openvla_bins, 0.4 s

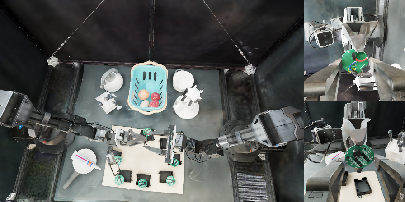R -18 160 740, -99 -16 -2, 14 -93 35, 43. L -30 157 736, 99 14 -3, -2 35 94, 41. Camera 959, 1 -34 -94

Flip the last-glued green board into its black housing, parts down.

128 128 128 127 127 128 225 128 128 128 128 128 128 126
